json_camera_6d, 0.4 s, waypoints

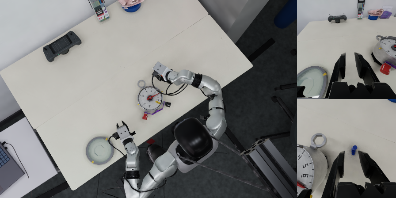R 51 -139 1405, -52 -24 82, 55 -83 11, 31. L -138 123 1306, -38 -72 58, 91 -42 7, 20. Camera 1440, -1 -20 -98
{"right": {"position": [0.051, -0.139, 1.405], "rotation": [-0.651, -0.510, -0.562, 0.552, -0.827, 0.110], "gripper": 0.031}, "left": {"position": [-0.138, 0.123, 1.306], "rotation": [-0.189, -0.550, -0.813, 0.905, -0.418, 0.073], "gripper": 0.020}}

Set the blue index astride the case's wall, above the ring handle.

{"right": {"position": [0.051, -0.155, 1.437], "rotation": [-0.512, -0.606, -0.609, 0.689, -0.713, 0.131], "gripper": 0.032}, "left": {"position": [-0.138, 0.123, 1.307], "rotation": [-0.191, -0.552, -0.812, 0.906, -0.418, 0.071], "gripper": 0.020}}
